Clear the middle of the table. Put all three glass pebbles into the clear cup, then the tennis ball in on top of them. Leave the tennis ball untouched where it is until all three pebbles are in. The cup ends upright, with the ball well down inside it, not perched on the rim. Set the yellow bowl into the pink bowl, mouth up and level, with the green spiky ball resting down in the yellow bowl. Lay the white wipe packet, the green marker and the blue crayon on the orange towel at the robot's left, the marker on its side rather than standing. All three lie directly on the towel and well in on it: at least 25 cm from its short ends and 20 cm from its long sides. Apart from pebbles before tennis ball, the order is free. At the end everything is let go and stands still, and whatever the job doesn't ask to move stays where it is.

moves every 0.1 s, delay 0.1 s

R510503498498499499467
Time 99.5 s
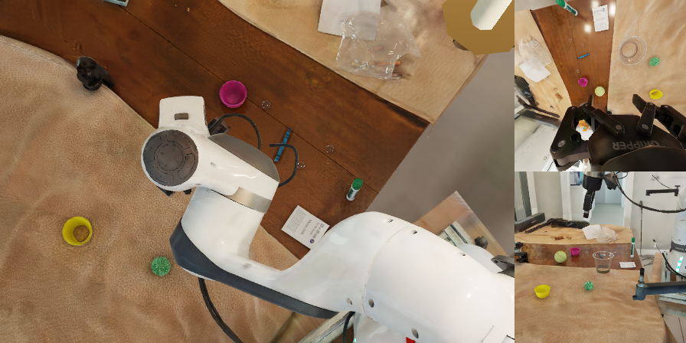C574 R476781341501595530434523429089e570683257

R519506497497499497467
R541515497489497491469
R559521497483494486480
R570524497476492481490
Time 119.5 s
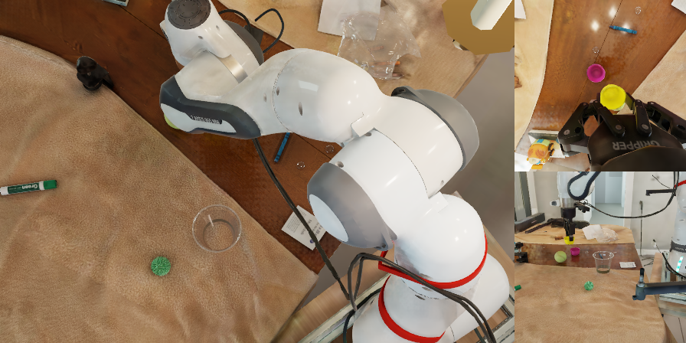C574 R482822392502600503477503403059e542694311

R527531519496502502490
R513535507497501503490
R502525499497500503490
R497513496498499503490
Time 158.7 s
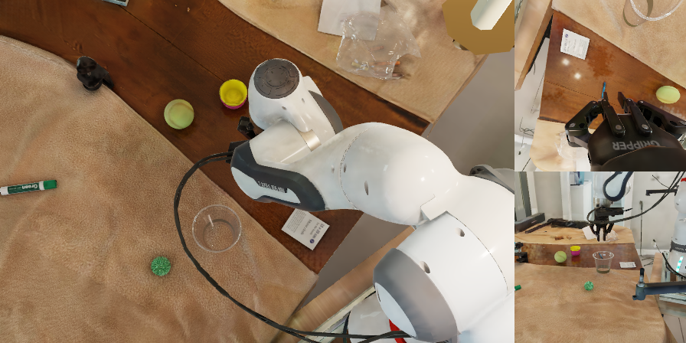C574 R512826363500600503406499533030e557683287

R510573527497510500500
R504560514497505500500
R501545506498503500500
R498525504
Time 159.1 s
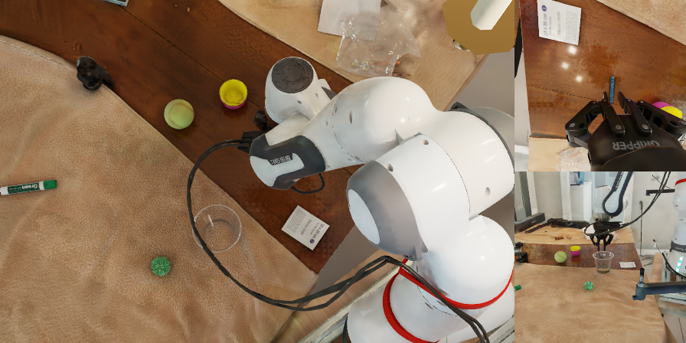C574 R516844367500600500408500540030e553689305

R497510505
R496501505
R496498506
R496498505
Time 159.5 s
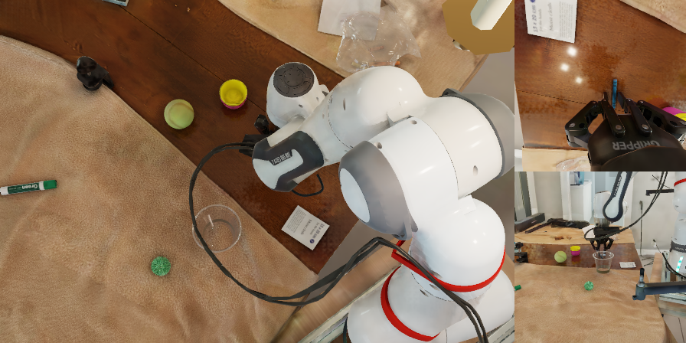C574 R516849368499600500409500541030e552692311

R497498503
hold
hold
R502501499
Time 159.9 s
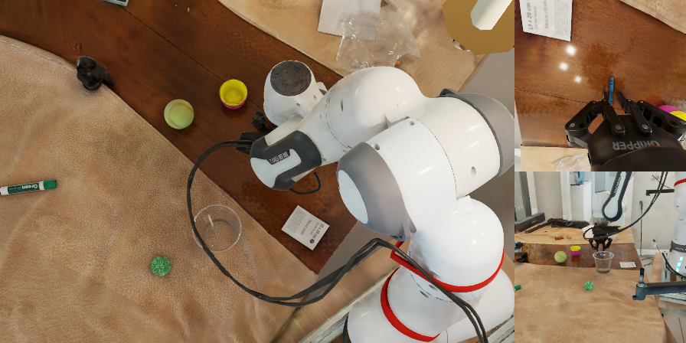C574 R515848369499600501409499541030e551692310

R502501499
R502501499
hold
hold
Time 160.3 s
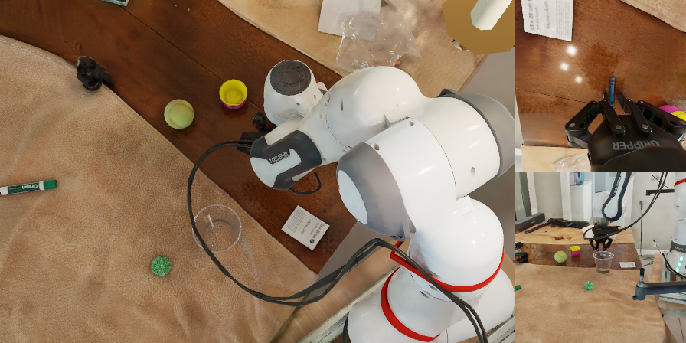C574 R515848369500600500409500541030e551692310

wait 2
R499504499
R498507497
R498507498
R498505499
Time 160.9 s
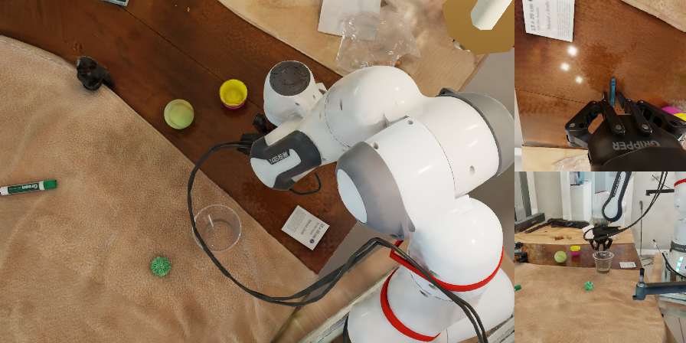C574 R516849368501600499409501541030e551692311

R498503501
R498502501
R499502501501500501470
R499502501501500501470
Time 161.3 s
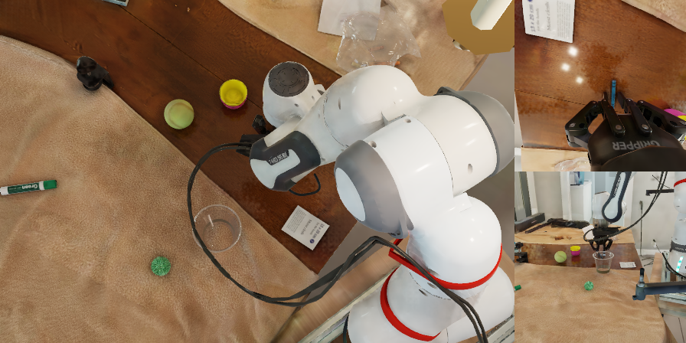C574 R515850368501600499409501541029e551692311

R499502501501500501473
R500502500500500501483
R500502499500500500493
R500502499500500500493
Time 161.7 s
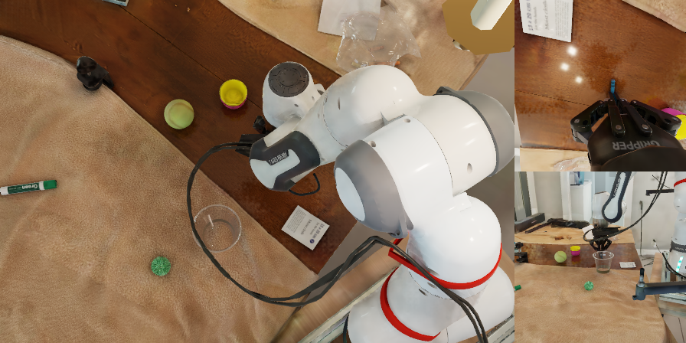C574 R515850368500600500409501541007e551692310

R500502499500500500493
R500502499
R500502499
R500502499
R500502499
R503493495
R505484491
R501461487
R498437483500499500493
R483420476500496500493
R471410469500493501493
R457418459500489501493
